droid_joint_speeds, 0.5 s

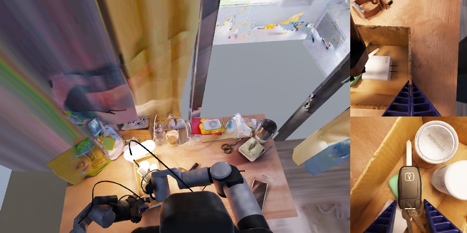R joints -76 -11 86 -82 -46 62 -34, 334 136 41, 30 29 -91, 69 -72 0, 46. L joints 9 62 -23 -125 73 47 143, 209 156 65, 14 -63 -76, -98 -22 0, 3. Camera 52 11 1235, 49 -2 -87, -8 -100 -2

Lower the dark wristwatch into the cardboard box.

[-0.15, -0.30, -0.08, -0.48, -0.13, 0.14, 0.02, 0.55, 0.00, 0.00, 0.00, 0.00, 0.00, 0.00, 0.00, 1.00]
